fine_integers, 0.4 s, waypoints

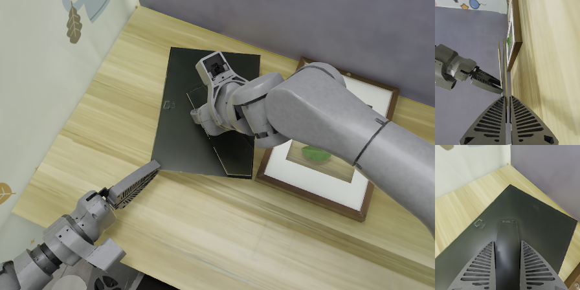R 521 47 89, 30 40 -87, 81 -59 0, 50. L 358 98 71, 93 -36 -11, -10 3 -99, 7. Camera 190 -117 831, 33 14 -93, 40 -92 0
52090,4691,8859,-25234,-12812,-6789,4970,35776,9844,7063,-10797,15666,-14176,680

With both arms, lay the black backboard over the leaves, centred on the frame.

53702,-980,8850,-25732,-12071,-6911,909,37794,5234,6965,-10298,16115,-14506,303
